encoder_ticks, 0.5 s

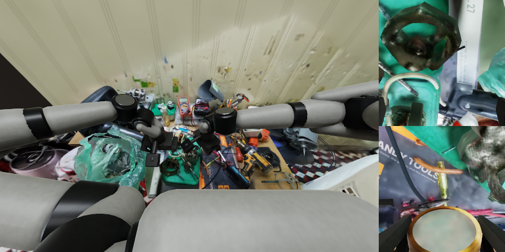R joints -64 35 -84 -123 -18 50 -73, 369 -12 169, -3 -4 -100, 85 52 -5, 52. L joints 45 118 67 -140 -1 -42 -68, 349 175 187, 2 1 -100, 2 100 1, 89. Torso joints 520. Base. Camera 68 58 631, 70 0 -72, 0 -100 0
1319,2447,1090,649,1840,2619,1223,52,2556,3393,2814,456,2038,1568,1275,89,520,0,0,2048

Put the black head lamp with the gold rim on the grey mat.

1321,2493,993,544,1834,2688,1277,11,2556,3393,2814,456,2038,1568,1275,89,520,0,0,2048
